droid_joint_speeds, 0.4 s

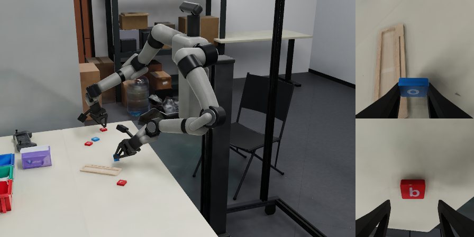R joints -21 45 -31 -84 -24 87 -71, 395 -409 39, -29 -9 -95, 30 -95 0, 57. L joints 5 47 -49 -124 5 35 19, 408 50 50, 71 -30 -64, -61 -71 -35, 31. Torso joints 706. Base. Camera 730 1684 830, -33 -88 -34, -94 35 0

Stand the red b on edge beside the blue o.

[0.00, 0.00, 0.00, 0.00, 0.00, 0.00, 0.00, 0.35, 0.79, -0.26, 0.54, -0.16, -0.26, -0.38, -0.01, 1.00, 0.000, 0.000, 0.000, 0.000]
